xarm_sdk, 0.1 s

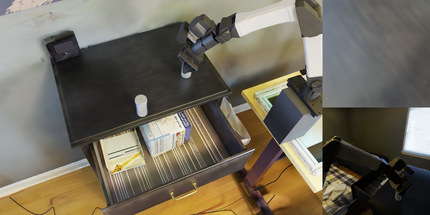R 421 -282 67, 54 -37 -76, -56 -83 0, 73. Camera 795 404 889, -20 -53 -83, -93 35 0
arm.set_servo_cartesian([420.8, -281.5, 66.5, 179.8, -40.8, -34.2])
arm.set_gripper_position(841)

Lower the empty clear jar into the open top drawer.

arm.set_servo_cartesian([420.8, -283.5, 66.0, 179.9, -41.0, -33.8])
